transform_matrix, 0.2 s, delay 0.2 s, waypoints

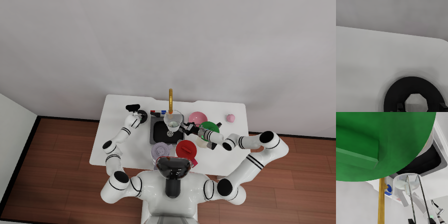R 370 -63 281, 45 68 -58, -83 55 0, 24. L 522 271 60, 49 7 -87, 14 -99 0, 61. Camera -23 16 1345, 42 2 -91, 5 -100 0
right matrix: -0.320 -0.834 0.450 0.370 -0.480 0.552 0.682 -0.063 -0.817 0.002 -0.577 0.281; gripper: 0.024
left matrix: 0.859 0.144 0.491 0.522 0.126 -0.990 0.071 0.271 0.497 0.001 -0.868 0.060; gripper: 0.061

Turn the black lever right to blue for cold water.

right matrix: -0.311 -0.843 0.438 0.366 -0.486 0.537 0.689 -0.057 -0.817 0.001 -0.577 0.278; gripper: 0.000
left matrix: 0.858 0.148 0.492 0.519 0.128 -0.989 0.073 0.273 0.497 0.000 -0.868 0.065; gripper: 0.062
